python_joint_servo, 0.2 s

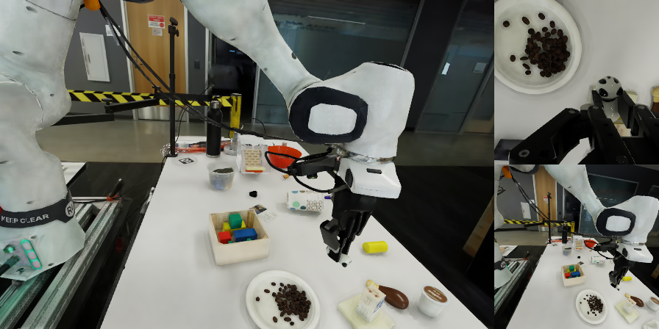R joints -5 25 -12 -107 4 134 47, 619 -174 126, 2 -4 -100, 89 45 0, 23. Camera 351 -505 463, 18 90 -40, 98 -16 9
arm.servo_j([-0.079, 0.439, -0.201, -1.873, 0.069, 2.339, 0.813])
arm.gripper.move(0.023)

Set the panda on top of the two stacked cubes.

arm.servo_j([-0.143, 0.568, -0.181, -1.656, 0.119, 2.220, 0.744])
arm.gripper.move(0.000)
